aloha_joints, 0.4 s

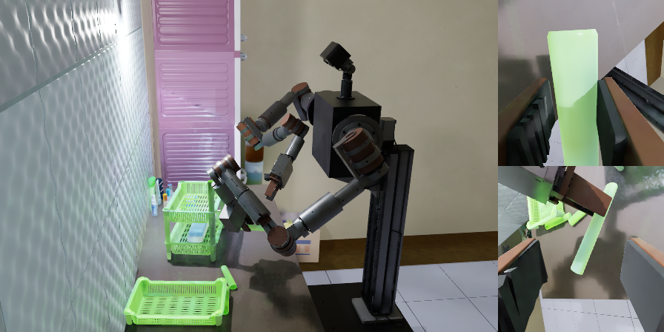R joints -27 115 22 -89 18 98 123, 275 177 254, 52 47 -71, -22 -74 -64, 45. L joints 36 73 -51 -87 -85 112 -38, 360 216 152, -45 -33 -83, -43 -74 52, 23. Camera 528 1773 958, -10 -93 -34, -99 11 0
[0.629, 1.280, -0.884, -1.517, -1.485, 1.955, -0.659, 0.32, -0.473, 2.010, 0.387, -1.549, 0.312, 1.715, 2.141, 0.62]

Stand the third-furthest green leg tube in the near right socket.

[0.791, 1.178, -1.072, -1.607, -1.550, 1.805, -1.200, 0.26, -0.434, 2.003, 0.363, -1.541, 0.350, 1.703, 2.178, 0.62]
